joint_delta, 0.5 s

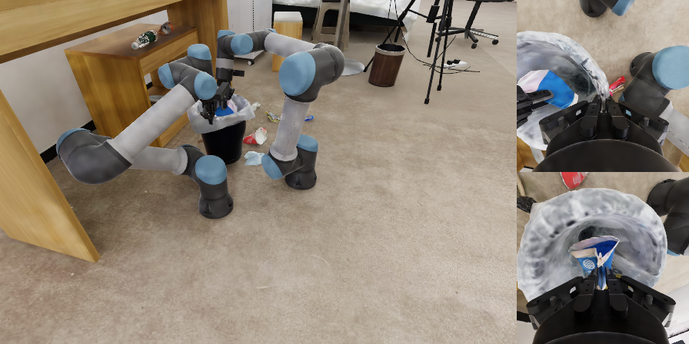R joints 192 -103 104 -77 -73 80, 288 59 322, -28 24 -93, -91 -37 18, 13. L joints -251 -148 125 -73 -86 60, 184 141 314, 10 -9 -99, -76 64 -13, 7. Camera -853 399 885, 71 -32 -63, -41 -91 0

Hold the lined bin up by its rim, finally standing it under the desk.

R499504498503499499536 L500500500500500500493
